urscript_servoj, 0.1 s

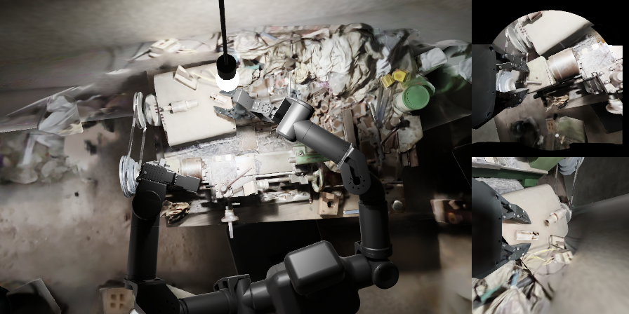R joints 74 -173 -70 -53 -103 26 13, 694 135 265, 48 66 -58, 81 -58 1, 55. L joints 18 133 22 -92 23 -12 -81, 463 406 349, 8 20 -98, -87 49 3, 49. Camera 370 152 1490, 8 -2 -100, -24 -97 0
servoj([1.2975, -3.0154, -1.2159, -0.9206, -1.7953, 0.4524, 0.2255]) # right
rq_move(125) # right
servoj([0.3120, 2.3186, 0.3888, -1.6056, 0.4010, -0.2103, -1.4180]) # left
rq_move(138) # left

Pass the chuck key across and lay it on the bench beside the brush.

rq_move(123) # right
servoj([0.3176, 2.3186, 0.3869, -1.6093, 0.3988, -0.2070, -1.4121]) # left
rq_move(139) # left
